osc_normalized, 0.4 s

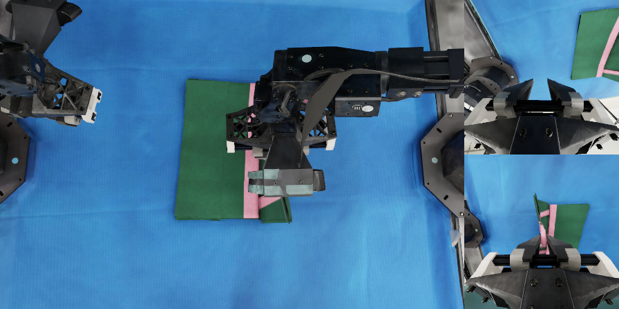R -15 -76 163, -24 -7 -97, -2 100 -7, 10. L 41 251 186, 2 -6 -100, -17 -98 5, 33. Camera -156 13 792, 22 -3 -98, 1 -100 3

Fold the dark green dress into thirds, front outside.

[0.023, 0.529, -0.235, -0.184, -0.092, -0.240, 1.00, -0.002, -0.006, 0.002, -0.002, 0.003, -0.011, -0.01]
